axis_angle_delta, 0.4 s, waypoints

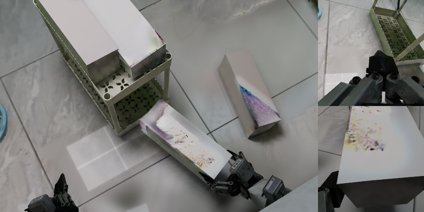R 238 -169 142, 79 29 -54, 34 -94 -1, 79. L 378 179 218, 81 -36 -47, -19 -91 38, 0. Camera 118 57 1185, 29 -17 -94, -50 -87 0

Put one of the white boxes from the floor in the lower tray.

right position: 14.5 4.7 -0.7; rotation: -0.04 0.04 -1.00 11.8; gripper: 3.8
left position: 0.0 0.0 0.0
